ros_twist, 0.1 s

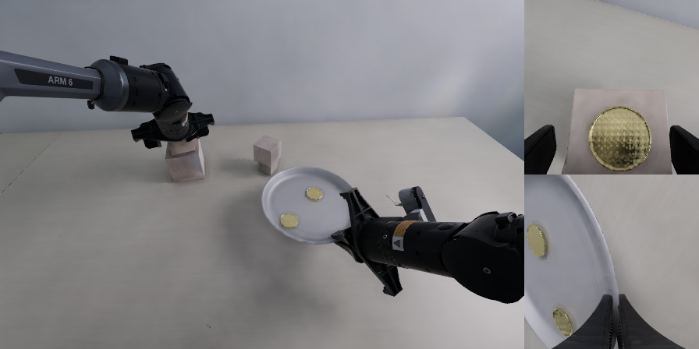R 245 -151 67, 55 34 -76, -66 -38 -65, 3. L 491 186 115, 59 25 -77, 38 -93 -1, 82. Camera 16 -16 443, 72 1 -69, -1 -100 -2

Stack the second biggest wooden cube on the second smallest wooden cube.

right_twist: {linear: {x: 0.000, y: 0.000, z: 0.000}, angular: {x: 0.00, y: 0.00, z: 0.00}}
right_gripper: {position: 0.000}
left_twist: {linear: {x: 0.000, y: 0.000, z: 0.000}, angular: {x: 0.00, y: 0.00, z: 0.00}}
left_gripper: {position: 0.040}
